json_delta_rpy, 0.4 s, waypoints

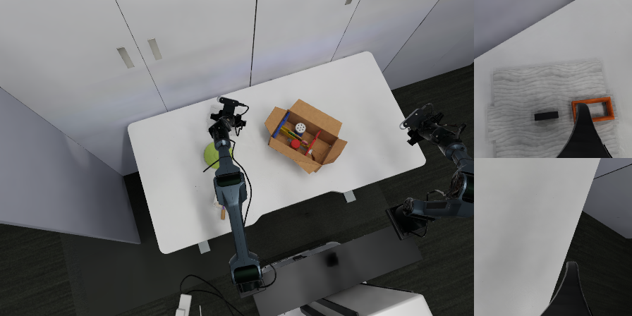R 287 -472 244, 49 -27 -83, 38 -79 48, 54. L 603 153 102, 49 -36 -80, -55 -83 4, 43. Camera 48 321 1455, 26 -9 -96, -32 -95 0

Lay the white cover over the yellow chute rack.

{"left": {"position": {"x": 3.0, "y": 57.0, "z": -34.7}, "rotation": {"roll": 2.0, "pitch": -1.1, "yaw": 5.9}, "grip": 0.42}}
